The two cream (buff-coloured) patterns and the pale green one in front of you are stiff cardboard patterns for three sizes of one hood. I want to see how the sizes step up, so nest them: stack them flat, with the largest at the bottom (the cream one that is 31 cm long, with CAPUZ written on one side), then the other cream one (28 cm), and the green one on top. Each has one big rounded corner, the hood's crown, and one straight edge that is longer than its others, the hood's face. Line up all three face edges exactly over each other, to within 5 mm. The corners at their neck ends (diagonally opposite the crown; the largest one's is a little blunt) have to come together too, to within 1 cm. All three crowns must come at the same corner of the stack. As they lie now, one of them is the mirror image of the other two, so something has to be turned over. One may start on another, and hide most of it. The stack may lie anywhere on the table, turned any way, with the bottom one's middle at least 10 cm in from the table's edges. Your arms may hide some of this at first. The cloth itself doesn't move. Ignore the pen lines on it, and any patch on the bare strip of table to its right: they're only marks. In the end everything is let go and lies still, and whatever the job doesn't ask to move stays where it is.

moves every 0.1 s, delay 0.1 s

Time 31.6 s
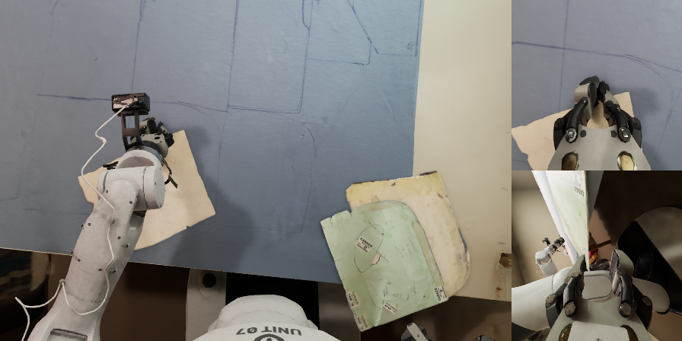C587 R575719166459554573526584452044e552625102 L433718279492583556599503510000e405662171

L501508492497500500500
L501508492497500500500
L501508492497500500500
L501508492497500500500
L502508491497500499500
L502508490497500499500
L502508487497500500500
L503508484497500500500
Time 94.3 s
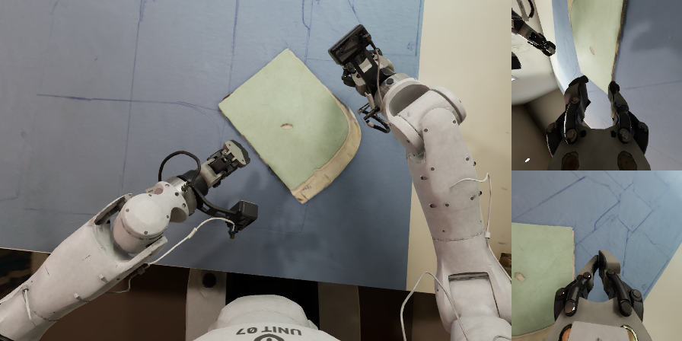C587 R536696316458559569578484561000e583664196 L479697262558564550451577458034e384646179

hold
hold
hold
hold
hold
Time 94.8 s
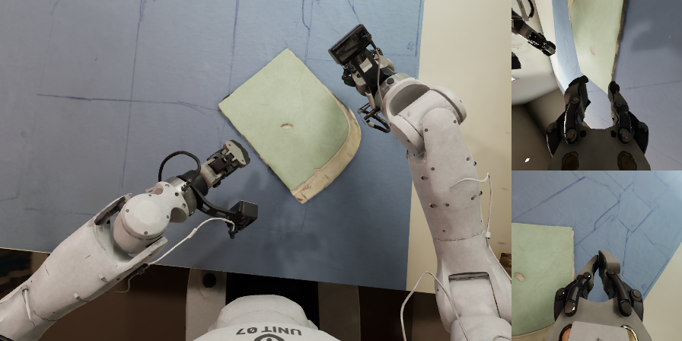C587 R536696316458559569578484561000e583664196 L479697262558564550451577458034e384646179

hold
hold
hold
hold
hold
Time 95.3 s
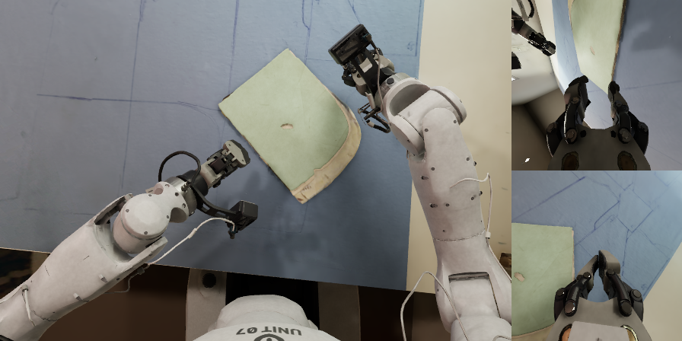C587 R536696316458559569578484561000e583664196 L479697262558564550451577458034e384646179

done
